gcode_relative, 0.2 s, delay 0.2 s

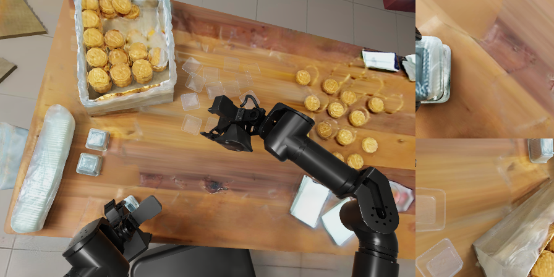R 639 -199 105, 40 48 -78, 77 -64 0, 78. L 458 135 53, 21 -16 -96, -95 -28 -16, 57. Camera 481 37 948, 12 -25 -96, -37 -91 19

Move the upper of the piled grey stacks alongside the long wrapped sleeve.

T1 G91 G1 X0.0 Y0.0 Z0.0 A0.0 B0.0 C0.0 S78.7
T2 G91 G1 X0.7 Y0.2 Z20.6 A0.1 B-0.2 C0.0 S54.8
